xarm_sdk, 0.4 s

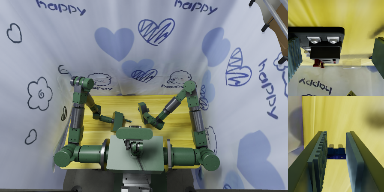R 407 7 70, 62 31 -72, -69 -22 -69, 18. L 280 86 22, 0 -80 -60, 100 0 0, 66. Camera -158 -47 1252, 50 2 -86, 3 -100 -1
right.set_servo_cartesian([406.5, 7.4, 69.7, -136.4, 4.3, -68.2])
right.set_gripper_position(175)
left.set_servo_cartesian([280.0, 86.4, 21.9, -180.0, 52.9, 89.8])
left.set_gripper_position(654)

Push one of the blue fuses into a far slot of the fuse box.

right.set_servo_cartesian([387.9, 7.1, 72.2, -144.8, 4.1, -68.3])
right.set_gripper_position(38)
left.set_gripper_position(657)
